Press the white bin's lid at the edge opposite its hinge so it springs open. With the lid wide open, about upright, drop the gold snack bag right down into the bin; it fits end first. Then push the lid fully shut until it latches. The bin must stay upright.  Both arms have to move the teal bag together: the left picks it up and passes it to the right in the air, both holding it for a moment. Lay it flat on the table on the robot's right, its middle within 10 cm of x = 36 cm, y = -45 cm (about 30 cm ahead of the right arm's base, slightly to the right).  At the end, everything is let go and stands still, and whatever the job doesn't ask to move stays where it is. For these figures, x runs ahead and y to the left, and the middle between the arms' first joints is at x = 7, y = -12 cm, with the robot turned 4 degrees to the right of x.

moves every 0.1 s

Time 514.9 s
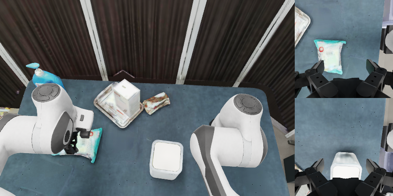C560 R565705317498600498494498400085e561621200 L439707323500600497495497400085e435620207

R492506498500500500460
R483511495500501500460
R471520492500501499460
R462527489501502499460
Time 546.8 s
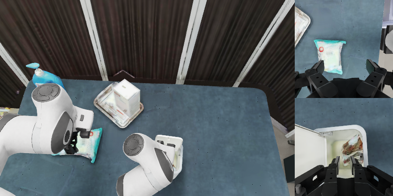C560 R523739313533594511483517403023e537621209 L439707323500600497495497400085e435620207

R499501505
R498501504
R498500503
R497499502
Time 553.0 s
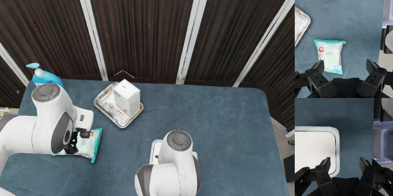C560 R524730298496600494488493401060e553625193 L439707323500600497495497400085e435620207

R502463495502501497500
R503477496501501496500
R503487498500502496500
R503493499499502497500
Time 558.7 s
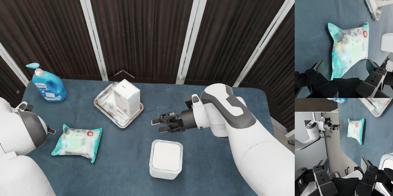C560 R514710339410542493543590495066e568613245 L388763349572568487567427489085e411641298

R499496511509499507500 L499503502
R499496509507500505500
R500496508505500504500
R500496507505500504500
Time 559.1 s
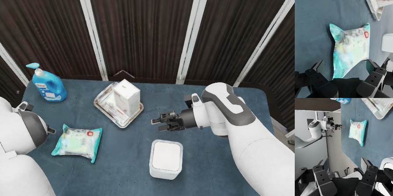C560 R514709340409541493541591498066e567613247 L388764349572568487567427489085e410642298

R500496507504501504500
R500497506504501504500
R501498505503501503500
R501499503502500502500
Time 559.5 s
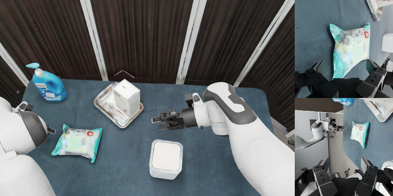C560 R514709341408538495538592501066e567613248 L388764349572568487567427489085e410642298

hold
hold
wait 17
L502511498
L503522498
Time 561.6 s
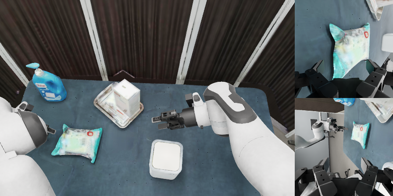C560 R514709342407537495537593502066e567613248 L388764349572568487567427489085e410642298

L504528499
L504531500
L503528502
L502523502
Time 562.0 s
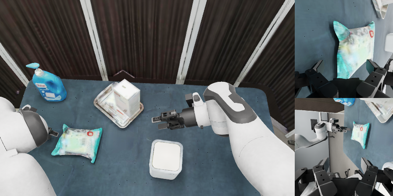C560 R514709342407537495537593502066e567613248 L390770348572568487567427489085e410644300

L502517503
L503513503
L507510502
L511509501
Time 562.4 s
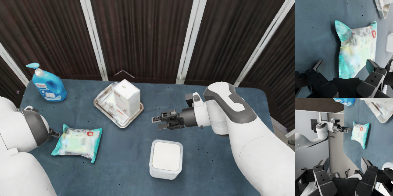C560 R514709342407537495537593502066e567613248 L391773348572568487567427489085e410644300

L515508500
L518506500
L519504499
L522503499
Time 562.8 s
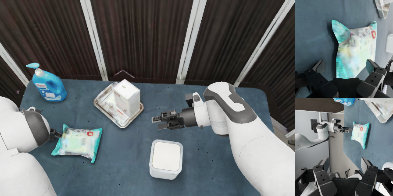C560 R514709342407537495537593502066e567613248 L394773347573568487567426489085e411644300

L524503498
L525503498
L525504497
L525503497
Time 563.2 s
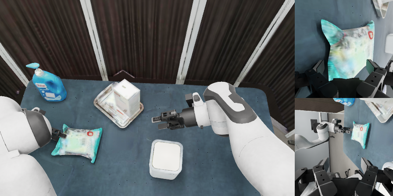C560 R514709342407537495537593501066e567613248 L399773347573568487567426488085e413642299

L520503498
L515504498
L508502500499500494460
L503501501498500488460
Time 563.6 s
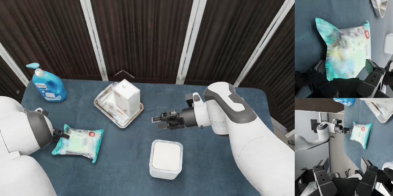C560 R514709342407537495537593501066e567613248 L403773346574567487566425488078e413641299

L501500501497500482460
L496502503496500479460
L492506506496500481460
L491510508497501484460
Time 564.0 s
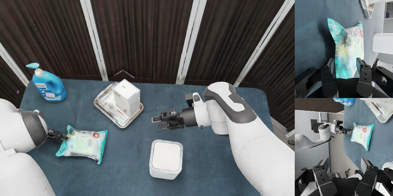C560 R514709342407537495537593501066e567613248 L403771344583553487553415492042e408646301

L494510509498501489460
L498508508499502493463
L500494508499501495472
L501480507499501495481
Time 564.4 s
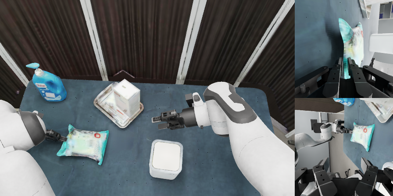C560 R514709342407537495537593501066e567613248 L402773345586549486548413492007e405650302

L507460505499500494489
L513444502499499494500
L529436498498496491500
L543435493497494489500
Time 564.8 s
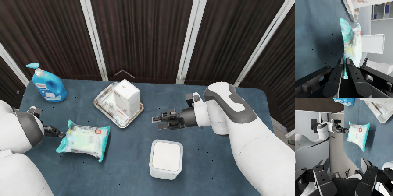C560 R514709342407537495537593501066e567613248 L406760347589543487543410491004e407644298

L557439488497493488497
L566444486496493488497
L570447485496494488497
L570448485496494488497
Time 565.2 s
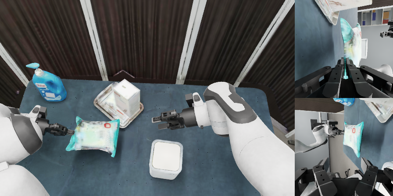C560 R514709342407538495538593501066e567613248 L420747344594534492534406494003e411634291

L568447485496494488497
L566445485497493487497
L555440487497494488497
L545435488497494488497
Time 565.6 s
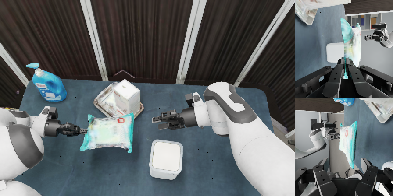C560 R514709342407538495538593501066e567613248 L440731341598521498521402497003e419625280

L528440492497495491497
L516447495497496493497
L508464497497497495497
L504477498497499496497
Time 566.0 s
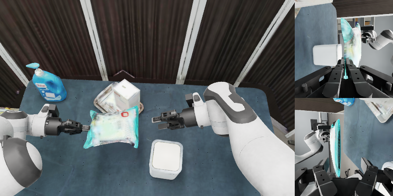C560 R514709342407538495538593501066e567613248 L445719339599517501517401498003e422619271

L502488499497499496497
L501492499497499496497
L500494500497499496497
L500493500497500497497
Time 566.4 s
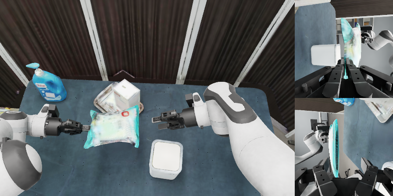C560 R514709342407538495538593501066e567613248 L446717339599516502516401499003e423618269

L499494501498500497497
L499496502
L499498502
L500500502
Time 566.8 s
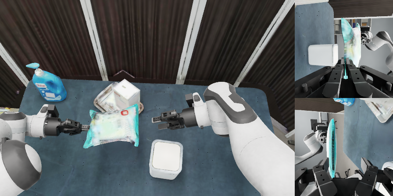C560 R514709341407538495537593501066e567613248 L446715338599513502513401501003e423618269

L500501502
L500501502
L500501502
R490498500 L500501502
R480495499500501500500 L500502502
R466493499 L500502501
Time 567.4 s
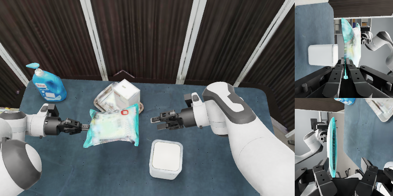C560 R513708341407537494537593501066e567613248 L446715339599513502513401500003e423619269

R458492500501503500500
R461495502501504499500
R465498502501504499500
R470500503501504499500
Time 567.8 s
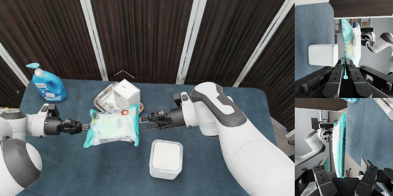C560 R501705340407537494537593502066e566613246 L446716339599513501513401501003e422619270

R474501504501504499500
R477502504501504499500
R481502505500503499500
R484503505500503499500
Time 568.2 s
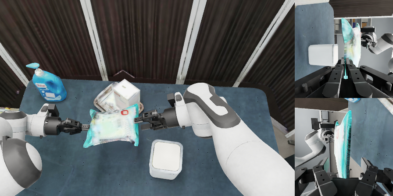C560 R496705339407537494537593502066e565613245 L446716339599513501513401501003e422619270

R485503505501503499500
R485503506501504499500
R484503506501503499500
R484503506501503499500
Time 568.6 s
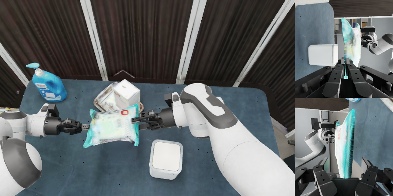C560 R493705339407537494537593502066e564613245 L446716339599513501513401501003e422619270

R486503506500503499500
R489503507500503499460
R492503507500503499460
R493503508501504499460
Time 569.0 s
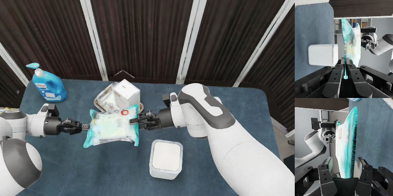C560 R492705339407537494537593501047e564613245 L446716339599513501513401501003e422619270

R493503508501504499460
R493503507501503499460
R493502505501502500468
R493500503500501501478 L502502499
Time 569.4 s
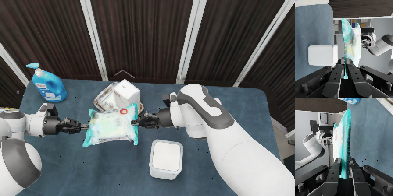C560 R491706340408539497539592501012e564613245 L445715339599513502513401501003e422619270

R494499502500500501487 L503502498
R495499501500500501490 L504503498
R495499501500500501490 L504503498
R495499501500500501490 L504503498
R495499501 L505503498
R495499501 L505503498
R495499501 L505503498
R495499501 L505503498
R495499501 L505503498
R495499501 L505503498
R495499501 L505503498
R495499500 L505503498
R495499500 L505503498
R495499500 L505503498
R495499500 L505503498
R495499500 L505503498
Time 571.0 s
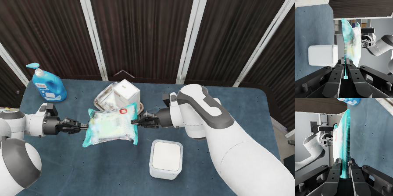C560 R491706341408538498538592500010e564613245 L444715339599513502513401500003e422619270

R495499500 L505503498500501501537
R495499500 L505503498500501501537
R495499500 L505503498500501501534
R496498500 L504503498500501501526
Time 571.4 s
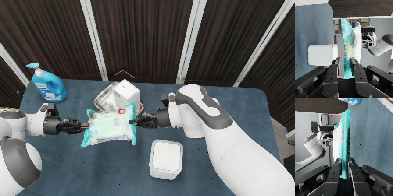C560 R489706340407538497538593500011e564613245 L446715339599513501513401500026e423619270

L501503498500500501518
R505501503 L498503499500499501510
R506501503 L496502499
R506501503 L496502500
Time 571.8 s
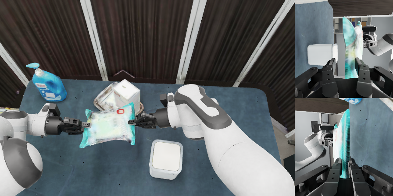C560 R489705340407538497538593501011e564613245 L447715339599513500513401500040e423619270

R505501503 L496501500
R504502502 L496500499
R503502500 L497499499
R501501499 L498499499
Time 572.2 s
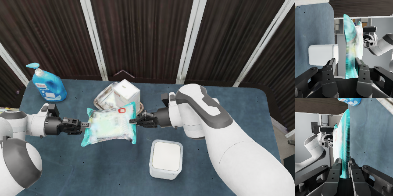C560 R490706341407538498538593500011e564613246 L446716339599513501513401500040e423619270

R501500498
R500500498
R514500495 L490498499
R527501493 L479498498
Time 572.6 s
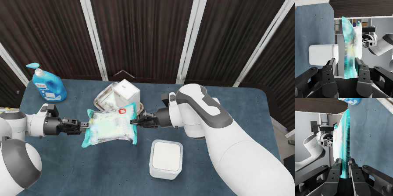C560 R490706341408538497538592500010e564613246 L445716339599514502514401500040e422619270

R540502491 L471490499
R547502488 L467481500
R549502484 L467473501
R535499483 L476476502
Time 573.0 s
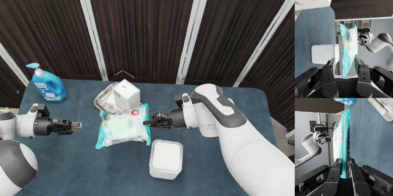C560 R503708340408539496539592500010e566613246 L437713338599515504515401499040e421619268

R533498482 L482478502498502498500
R534497481 L486480502497502498500
R540498480 L487481501497503498500
R532497483 L490484501497503498500
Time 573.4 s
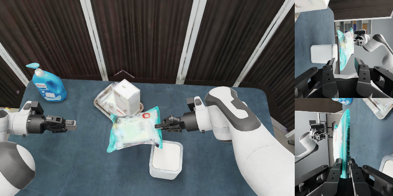C560 R516709337408539496539592499010e568613243 L432708338599515504515401498040e420618267

R533498483 L492488501497502498500
R534498483 L495491501497502498500
R538499482 L497493501497502498500
R530498485 L497493500497502498500
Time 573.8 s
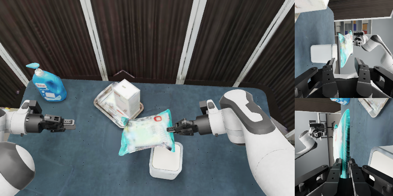C560 R528710334408539496539592499010e570613242 L431707338599515503515401499040e420618267

R531498485 L497493500497502498500
R533498484 L497495501498502498500
R538499484502500500490 L497498502
R529498488 L498501502
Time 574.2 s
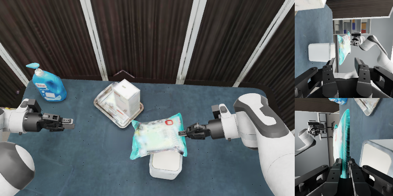C560 R540711330408539497539592499010e572613241 L431705338599514502514401500040e420618267

R531497489 L499503502
R533497489 L500504501
R538498489 L500503501
R530498492
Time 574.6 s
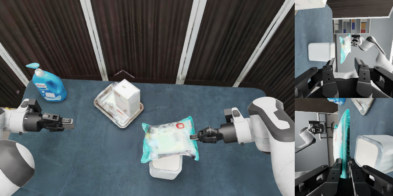C560 R551710327408539497539592499010e573613240 L431706339599513501513401501040e420619268

R532500493
R534502493
R540504492
R532503495
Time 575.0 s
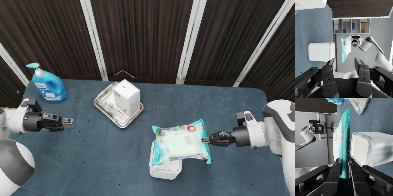C560 R560710324408539498539592499010e574613241 L430706339599513501513401501040e419619268

R534504495
R535504495
R541504493
R532503496
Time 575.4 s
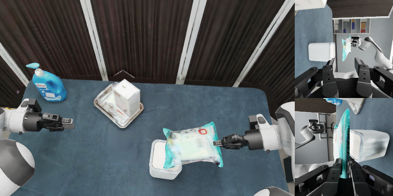C560 R573711321408539498539592499010e576614247 L430706339599513501513401501040e419619268

R534503496502499500490
R536504495
R541504493
R533504495
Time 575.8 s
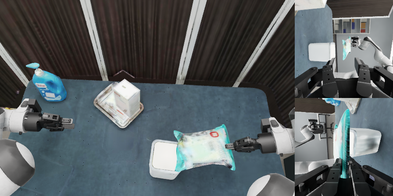C560 R582712319408539499539592499010e577615251 L430706339599513501513401500040e419619268

R535504496
R536505496
R542505495
R533505496
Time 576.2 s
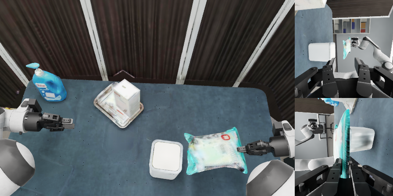C560 R595713316408539499539592499010e580618259 L430706339599513501513401500040e420619268

R535509496
R536513496501499500490
R540517495
R531514497
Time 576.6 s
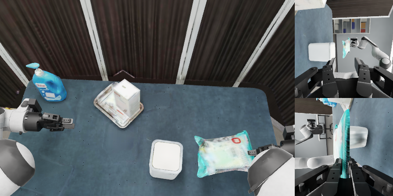C560 R606716313408539500539592498010e584621266 L431705339599513501513401500040e420619268

R526523497
R521532499501497500490
R520540499502497500490e515527538
R514532501502497501490
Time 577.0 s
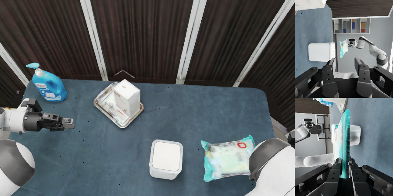C560 R613724311408540499540592498010e588627274 L431705339599513501513401500040e420619268

R508537503502498501490
R502540506
R499545508
R499538509503500500490
